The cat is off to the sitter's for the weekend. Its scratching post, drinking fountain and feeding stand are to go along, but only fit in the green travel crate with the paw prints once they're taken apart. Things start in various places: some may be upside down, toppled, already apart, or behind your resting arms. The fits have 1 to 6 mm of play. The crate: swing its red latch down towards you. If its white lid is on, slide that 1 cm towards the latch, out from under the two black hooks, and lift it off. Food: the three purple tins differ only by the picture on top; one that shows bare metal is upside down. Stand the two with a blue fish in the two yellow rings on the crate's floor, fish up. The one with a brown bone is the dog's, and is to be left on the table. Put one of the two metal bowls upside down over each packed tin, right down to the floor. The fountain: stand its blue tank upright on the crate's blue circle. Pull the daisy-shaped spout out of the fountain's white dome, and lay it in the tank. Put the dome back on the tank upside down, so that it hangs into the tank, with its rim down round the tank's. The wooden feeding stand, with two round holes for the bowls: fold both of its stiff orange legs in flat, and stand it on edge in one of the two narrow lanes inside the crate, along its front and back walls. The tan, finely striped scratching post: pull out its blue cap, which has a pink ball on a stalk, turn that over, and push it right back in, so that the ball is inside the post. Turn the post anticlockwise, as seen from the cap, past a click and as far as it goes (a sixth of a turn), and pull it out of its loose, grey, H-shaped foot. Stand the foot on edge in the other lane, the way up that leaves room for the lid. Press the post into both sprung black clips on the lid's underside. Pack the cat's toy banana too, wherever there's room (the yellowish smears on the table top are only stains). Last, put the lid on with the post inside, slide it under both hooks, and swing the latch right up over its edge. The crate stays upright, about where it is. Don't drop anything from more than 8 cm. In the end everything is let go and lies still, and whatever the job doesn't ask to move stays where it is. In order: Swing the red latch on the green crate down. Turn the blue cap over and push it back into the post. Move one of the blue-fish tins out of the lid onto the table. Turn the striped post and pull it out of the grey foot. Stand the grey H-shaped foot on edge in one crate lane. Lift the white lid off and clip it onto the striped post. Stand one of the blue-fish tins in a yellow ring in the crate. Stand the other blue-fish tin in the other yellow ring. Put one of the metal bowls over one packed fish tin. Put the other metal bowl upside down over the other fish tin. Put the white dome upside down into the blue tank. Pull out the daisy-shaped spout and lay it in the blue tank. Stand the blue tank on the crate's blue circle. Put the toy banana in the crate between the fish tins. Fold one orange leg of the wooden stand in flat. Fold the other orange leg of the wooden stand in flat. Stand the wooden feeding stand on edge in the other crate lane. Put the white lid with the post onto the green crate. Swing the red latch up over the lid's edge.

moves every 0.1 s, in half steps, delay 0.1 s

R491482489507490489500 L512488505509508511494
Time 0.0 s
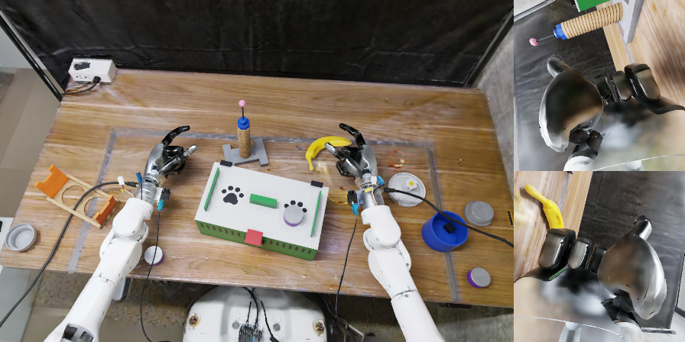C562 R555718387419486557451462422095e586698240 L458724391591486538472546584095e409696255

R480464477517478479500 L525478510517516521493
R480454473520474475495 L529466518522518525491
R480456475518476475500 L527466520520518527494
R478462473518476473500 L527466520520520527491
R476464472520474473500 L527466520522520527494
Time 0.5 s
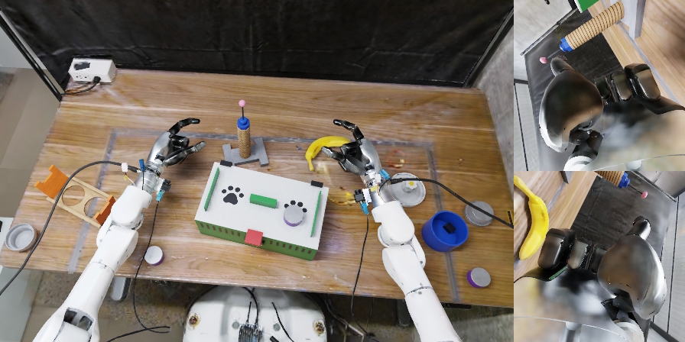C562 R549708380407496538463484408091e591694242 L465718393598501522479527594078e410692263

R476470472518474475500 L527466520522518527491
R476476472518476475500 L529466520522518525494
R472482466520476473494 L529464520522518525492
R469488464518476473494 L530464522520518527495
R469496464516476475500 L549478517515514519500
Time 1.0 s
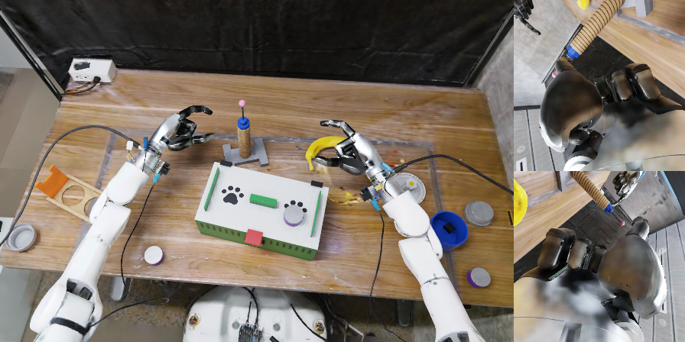C562 R541702371402514517484507402085e595690246 L472712397597522508491505599062e412686275

R469498464516476477500 L567490515511508509500
R481502479511484483500 L557502506504506504500
R478500477513484483500 L528500502
R470500466517478479500 L504498504
R463500458518474475494
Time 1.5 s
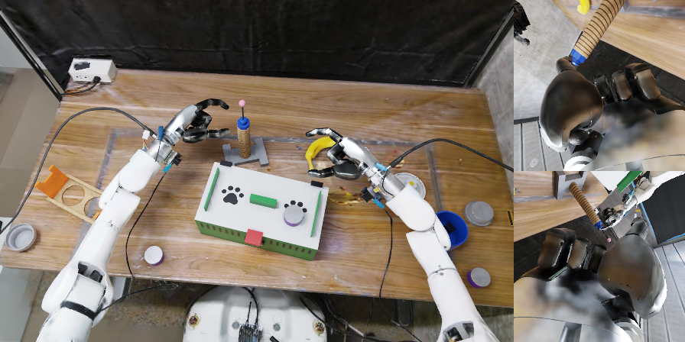C562 R534702362404530501505521402085e597687250 L481711399597525505495500600062e417683281

R465498460520476475494
R465498460520476475500 L504500498
R463498460520474475500 L504500498
R463496458520474475496
R463494460520474475500
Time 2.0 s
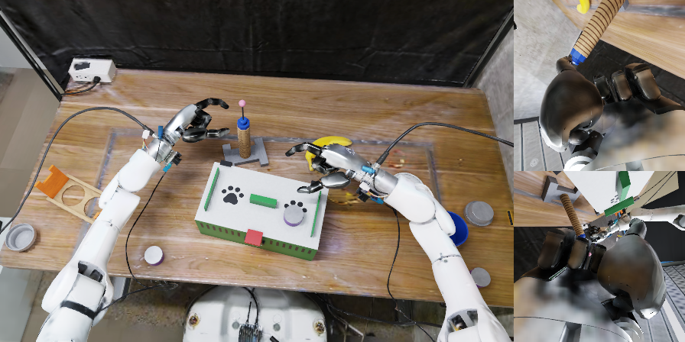C562 R525702352415551488532533411076e598683255 L481710399597526505495500600062e417683281

R463494458520474475500
R463494458520474475500
R463494458520474475500
R461496459520474475500
R461496457520474475494
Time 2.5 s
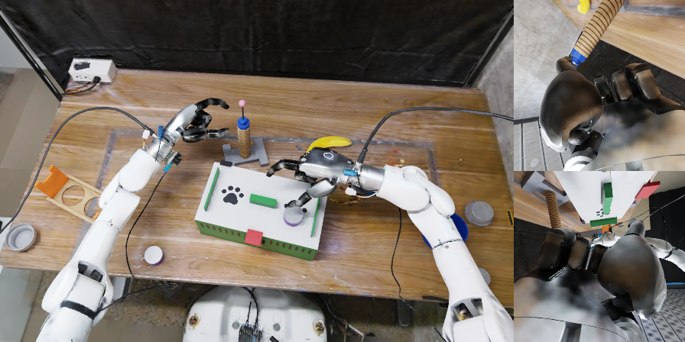C562 R516702341432571481559537428074e599679259 L481710399597526505495500600062e417683281

R461496457520474475494
R463500456520474475500
R463504458520472475500
R463510458520472475500
R461512461520474475500
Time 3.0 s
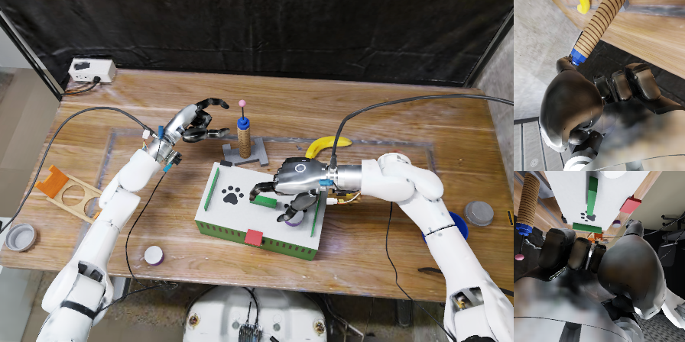C562 R507704331455588482581531450067e599676263 L481710399597526505495500600062e417683281

R461518461520472475500
R463520462519474479500
R472510476513484487500
R485514487506492494500
R494524494504496496500
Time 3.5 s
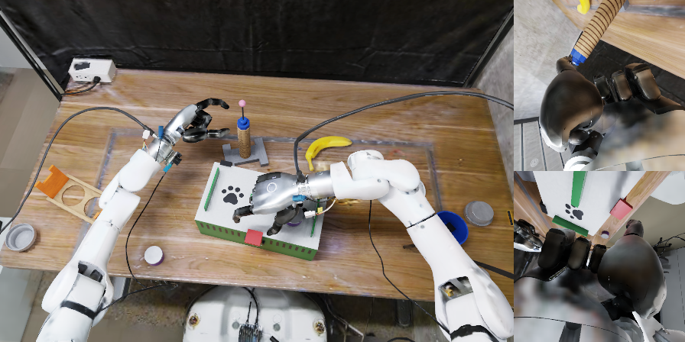C562 R501708324472595488592523467067e596675267 L481710399597526504495500600062e417683281

R494528494502496496500
R493522492e498498504
R494518494500498500500e502496504
R500518496502498498500
R500516498
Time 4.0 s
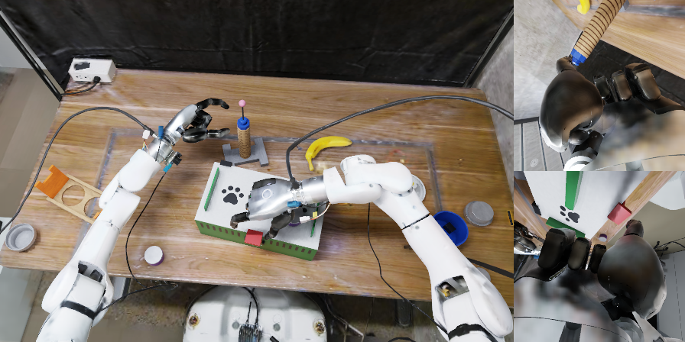C562 R500714323474596489593521470067e595676268 L481710399597526504495500600062e417683281

R498516496502498498500
R498516496
R496508496
R498504498e502494504
Re502492506
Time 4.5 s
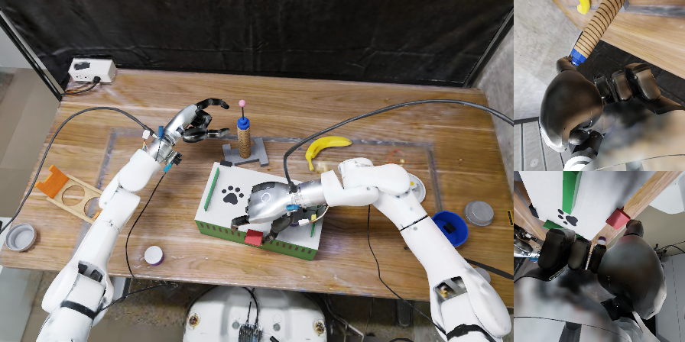C562 R499716322475596489593521471067e595676268 L481710399597526504495500600062e417683281

hold
hold
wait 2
R498518496
R498532496
R497536492
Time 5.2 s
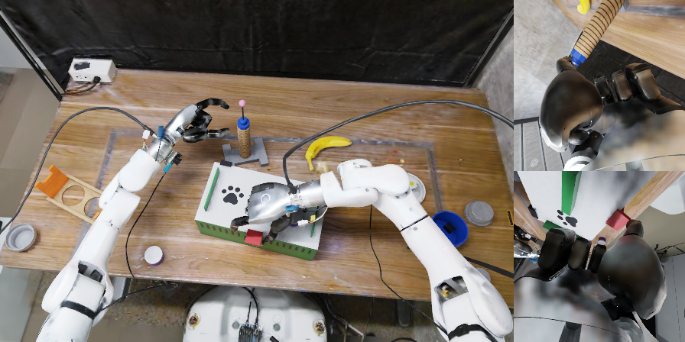C562 R500720322476597490594520471067e595676267 L481710399597526504495500600062e417683281

R498524494
R498518498
R498516500e504494504
R498514500e506490504
R502516500
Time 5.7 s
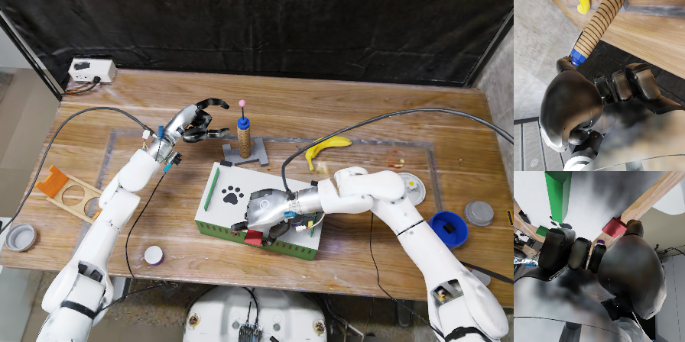C562 R499725321475596489593521471067e594678267 L481710399597526504495500600062e417683281

R502516500
R500516500
R498512498
R498504498500500500460e504492504
R498500498500500500460e506492504
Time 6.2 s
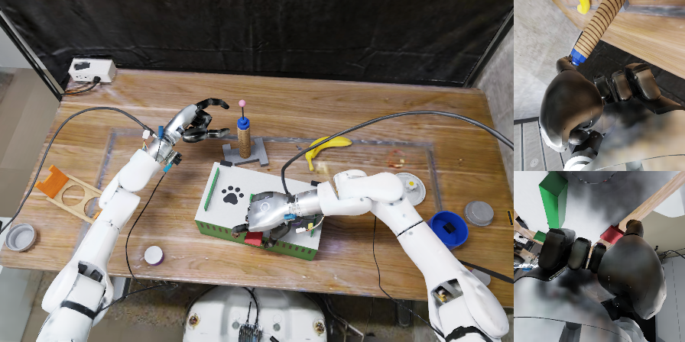C562 R499728321475596489593521471041e594677267 L481710399597526504495500600062e417683281

R500500500500500498461
R500498502500500500467
R500498502500500500467
R500500500500500500467
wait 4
R500502496514500497490
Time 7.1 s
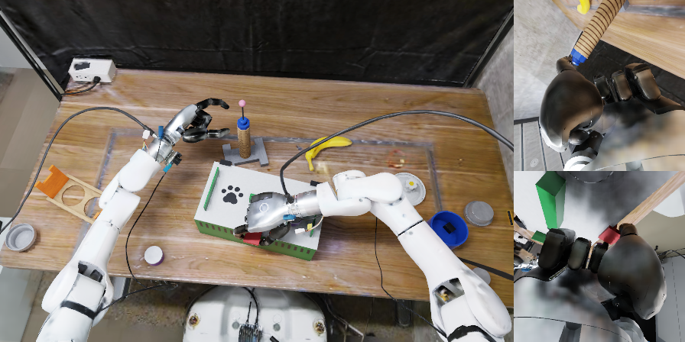C562 R499728321476596489593520471038e596677265 L481710399597526504495500600062e417683281

R497502490526500492490
R497504484532500492490
R497506480532500492490
R497506480532500492490
R497506480530500492490
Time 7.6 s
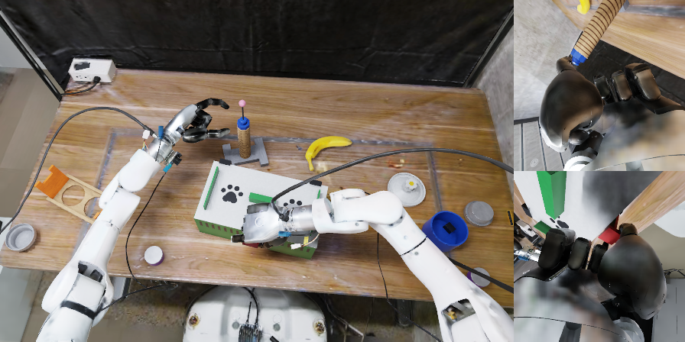C562 R498729319483598513595520476038e599680258 L481710399597526504495500600062e417683281

R497508480530500492490
R497508480532500494490
R497510480532500494490
R497510480530500492490
R497512480530500492490
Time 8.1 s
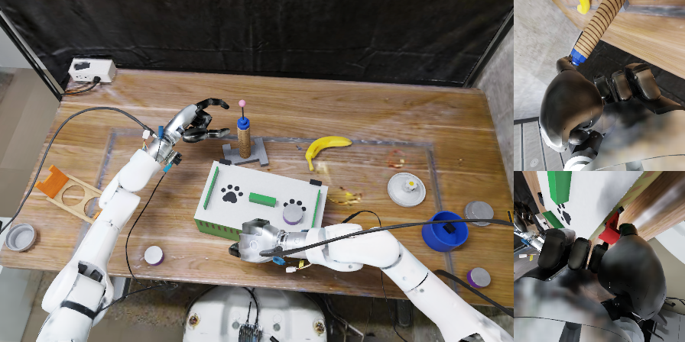C562 R497731316491590543597519482038e603683244 L481710399597526504495500600062e417683281

R497512480530500492490
R497514480530500492490
R497514480530498492490
R497516480530498492490e511498455
R497516480530500492490
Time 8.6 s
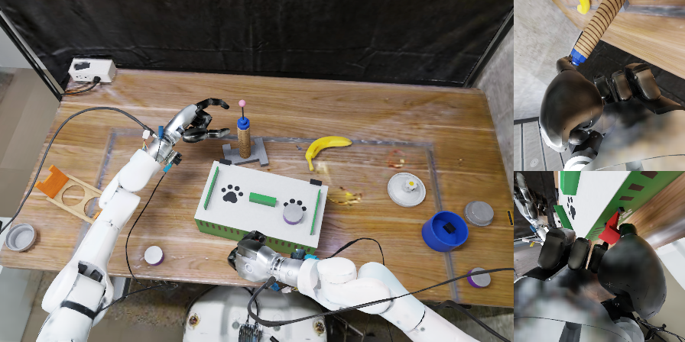C562 R497734315497574567598515487038e605685233 L481710399597526504495500600062e417683281

R495516480530500492490
R495518480528500492490
R495518480528498492490
R495518482528498492490
R495514484516498495490
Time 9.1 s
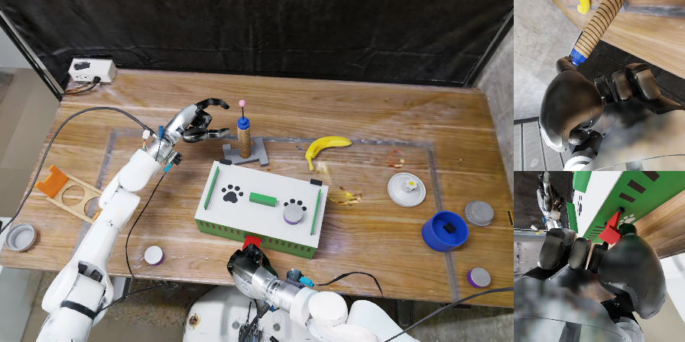C562 R497736313503553585599510491038e606685224 L481710399597526504495500600062e417683281

R495510486
R497506490
R497504490
R497504490
R497504490
R497504492
R498504494
R498504494
R498504494
R498504496498500500527
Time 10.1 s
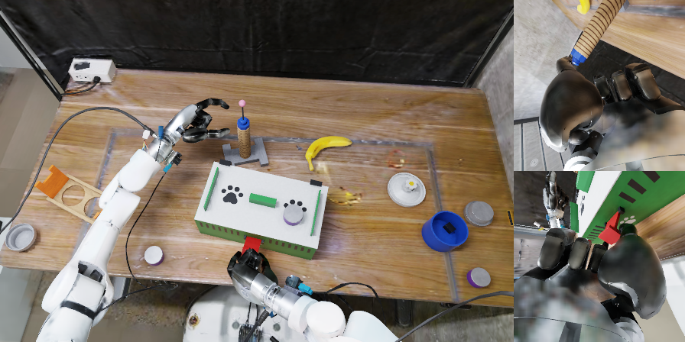C562 R497737313503551586599510491038e606685222 L481710399597526504495500600062e417683281

R498504496498500500527
R498504496498500500521
R503494508
R503492510
R503494508
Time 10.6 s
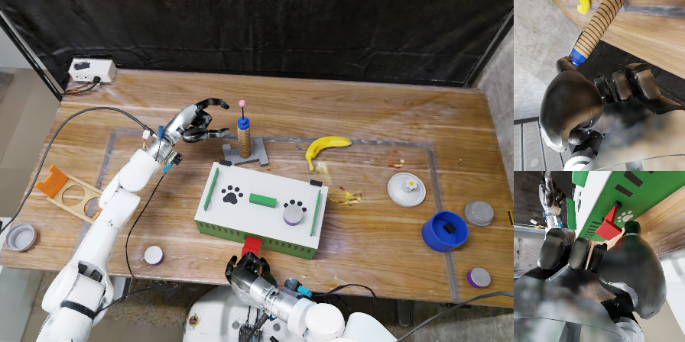C562 R496738311502552585599510491058e606685221 L481710399597526504495500600062e417683282

R502496506
R501484484 L514504499
R500476468 L526508498500504500500
R497478458 L534508496500506500500
R502486464 L528504500
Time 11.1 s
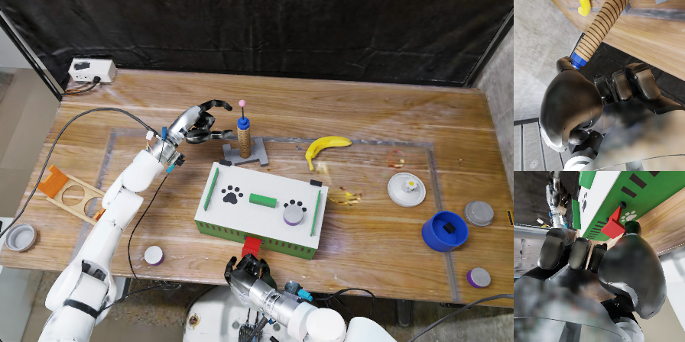C562 R496734307502551586599511491058e607684220 L485713398597526503497500600062e419683283

R502494476 L514496503
R501500488 L514498501500504500500
R502504496 L518500501
L520500501
R502502498 L518498501502504500500
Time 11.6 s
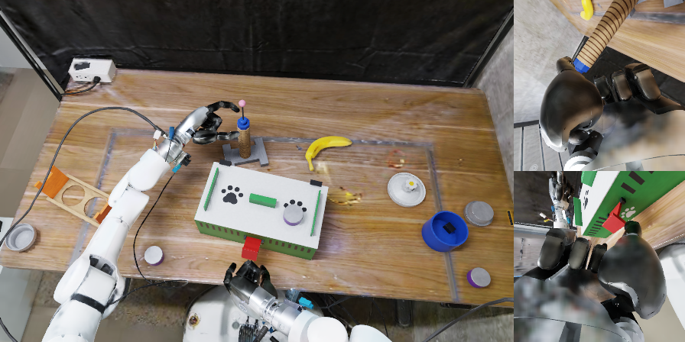C562 R496733305502552586599511491058e608683219 L489713398597526501499501600062e423681285

L516500501e523488518
L516500503
L516498501500502500500
L510498499
L506496502
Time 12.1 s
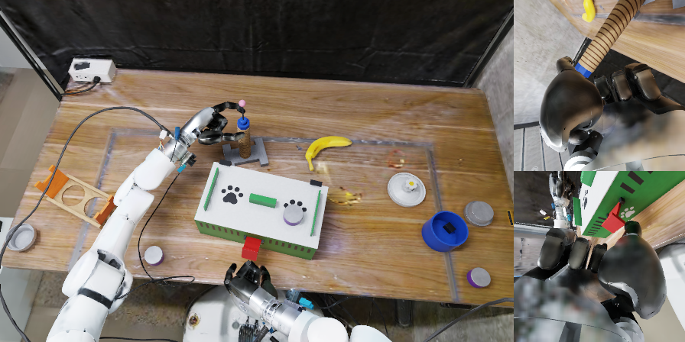C562 R496733304502552586599510491058e608683219 L492714398596526499501501600062e426680287

L502496502502500500460e509494507
L502496500502500500460
L502494502500500498466
L500496502500500498475e504494506
L498496502500500500475
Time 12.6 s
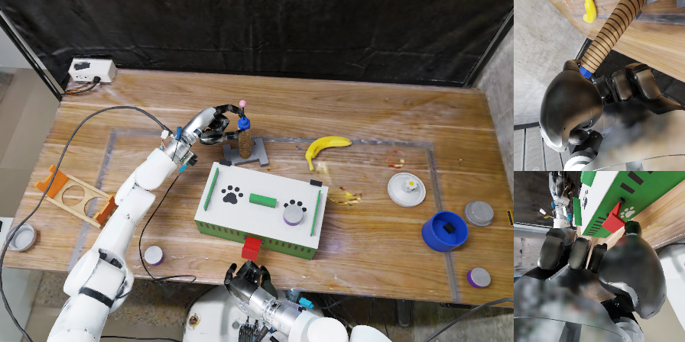C562 R496733304502552586599510491058e608683219 L492714398597526499501501600029e427680288

L502498500502502502475
Le504498504
hold
hold
hold
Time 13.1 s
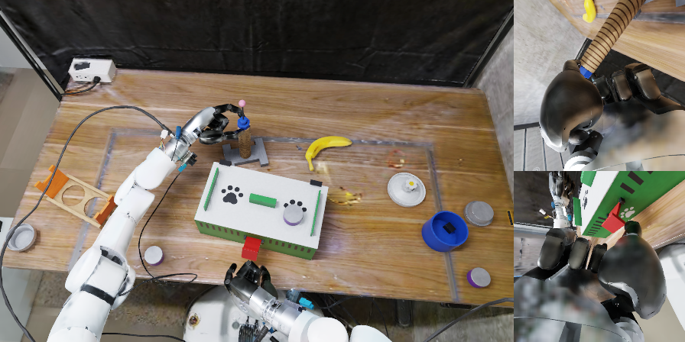C562 R496733304502552586599510491058e608683219 L493714398596526498502500600029e428679289

hold
hold
hold
hold
hold
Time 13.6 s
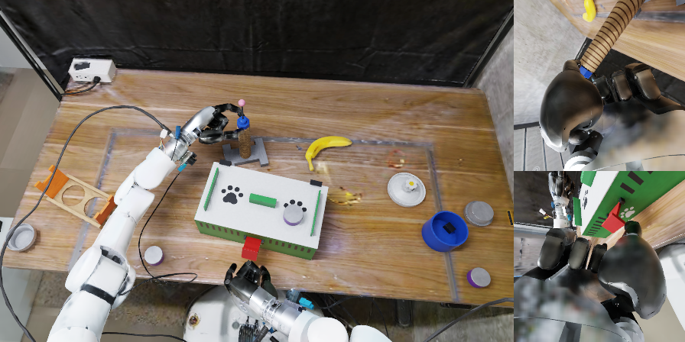C562 R496733304502552586599510491058e608682219 L492714398596526498502500600029e426679288

R509492509493508511500 L502470500
R517484519483514519500 L500440500502500502490
R519486521487514513500 L496442494
R524486524487514513500 L494468494511500513490
R524482524479518521500 L496486496518500525490
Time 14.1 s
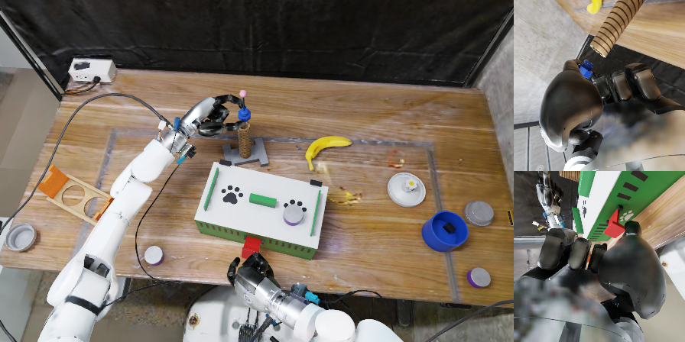C562 R499730307503562579596520480058e610681219 L493704398595530499502497600029e418681283

R530476534478522524506 L496484498522500529490
R532478532478522524506 L498488498524500530490
R530478532479522521505 L498490498524500530490
R530480532477522522500 L498490498524500530490
R528478530477522522500 L498488498524500530490
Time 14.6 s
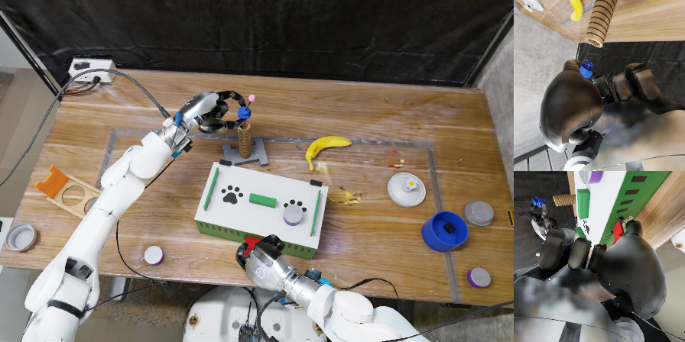C562 R505724313501578563584533457064e611678219 L493702398584554508506477597029e410679281

R528476532477524520500 L498486500526500530490
R528478530477524520500 L498486500526500530490
R526476532477524522500 L498486500524500530490
R526476534477524520505 L498484498524500530490
R526476532477524520505 L498484500526500530490
